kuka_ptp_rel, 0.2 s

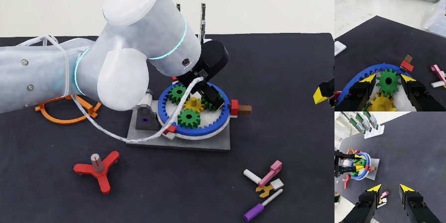R joints 39 -13 -30 125 -24 50 20, 589 -322 170, 21 41 -89, 8 -91 -40, 39. L joints -4 -61 -7 79 45 53 23, 680 -96 102, 23 -45 -87, -89 -45 0, 53. Camera 128 17 686, 66 0 -75, -4 -100 -3

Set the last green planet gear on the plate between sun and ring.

R: GRIP(40.0)
L: PTP_REL {A1 0.27, A2 0.02, A3 -0.15, A4 0.16, A5 -0.06, A6 0.33, A7 0.10}
L: GRIP(68.1)
